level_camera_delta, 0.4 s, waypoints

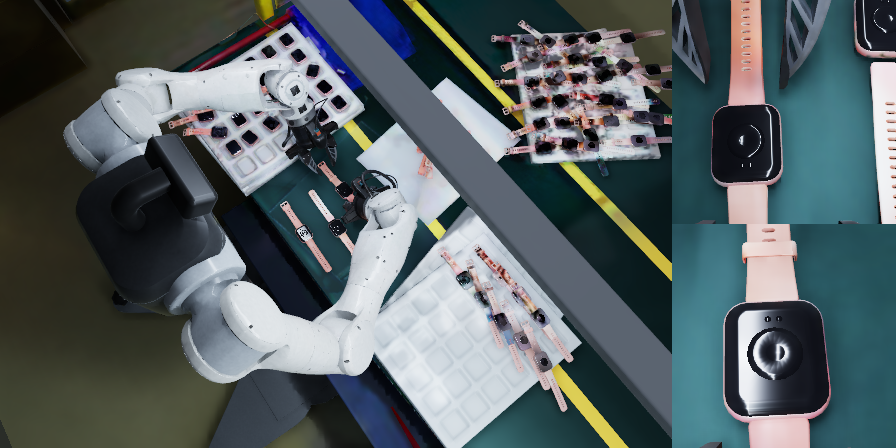R 41 1259 468, -33 83 45, 81 0 59, 39. L -41 1197 543, 33 83 -46, -81 0 -58, 39. Camera 1278, -1 95 31, 100 1 0

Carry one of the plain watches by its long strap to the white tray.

R500508500500500500501 L500500500500500500501
